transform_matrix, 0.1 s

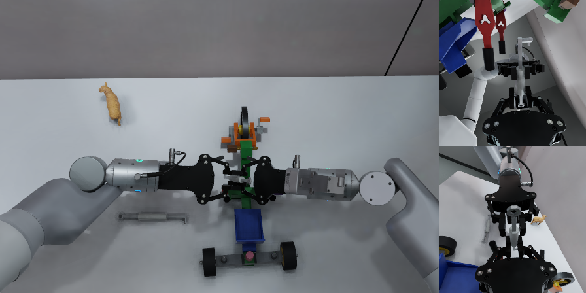R 484 53 152, 14 97 -19, 91 -5 42, 11. L 465 59 189, 1 -99 -14, 90 -5 42, 20. Camera 110 81 1052, 44 0 -90, 1 -100 0
right matrix: -0.397 0.908 0.137 0.484 0.225 -0.049 0.973 0.053 0.890 0.417 -0.185 0.152; gripper: 0.011
left matrix: 0.426 0.905 0.008 0.465 0.126 -0.051 -0.991 0.059 -0.896 0.423 -0.136 0.189; gripper: 0.020

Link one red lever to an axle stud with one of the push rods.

right matrix: -0.397 0.907 0.138 0.484 0.224 -0.050 0.973 0.053 0.890 0.417 -0.183 0.152; gripper: 0.000
left matrix: 0.427 0.904 0.014 0.465 0.129 -0.045 -0.991 0.073 -0.895 0.425 -0.136 0.191; gripper: 0.019
